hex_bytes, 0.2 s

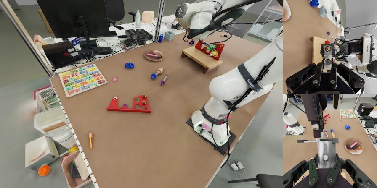R 475 375 986, -46 79 -40, -66 1 76, 65. L 439 335 918, 64 48 60, 39 -88 28, 27. Camera 669, 5 76 65, 100 -7 0

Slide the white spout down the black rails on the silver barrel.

7F380A800800800800B8D7C98147E57F77FE7F9816
